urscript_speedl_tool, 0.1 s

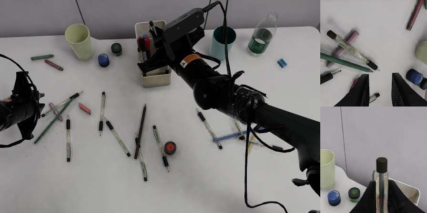R -9 579 429, -51 29 81, 83 -9 55, 9. L -316 720 321, 7 82 57, 1 -57 82, 20. Camera 838, 0 92 39, 100 0 0

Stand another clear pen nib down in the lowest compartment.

speedl(in_tool([0.000, -0.023, 0.025, -0.11, 0.14, 0.05]), a=5) # right
rq_move(255) # right
speedl(in_tool([0.047, -0.025, 0.023, 0.19, -0.13, -0.64]), a=5) # left
rq_move(202) # left
